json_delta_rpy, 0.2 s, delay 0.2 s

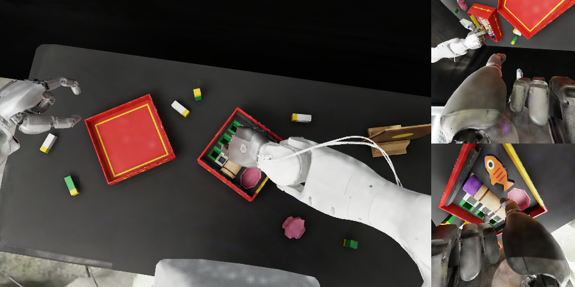R 431 3 78, 23 -6 -97, -44 -90 -5, 46, tips -54 -67 198, -50 -123 198, -26 -77 96, -8 -80 90, 10 -87 79. L 433 390 240, 19 -62 -77, 96 29 0, 48, tips -51 68 196, -50 124 197, -25 79 99, -6 81 93, 14 87 84. Camera 257 46 1030, 19 3 -98, 18 -98 0

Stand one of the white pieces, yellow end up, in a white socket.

{"right": {"position": {"x": -0.1, "y": -0.6, "z": 9.2}, "grip": 0.51}, "left": {"grip": 0.51}}
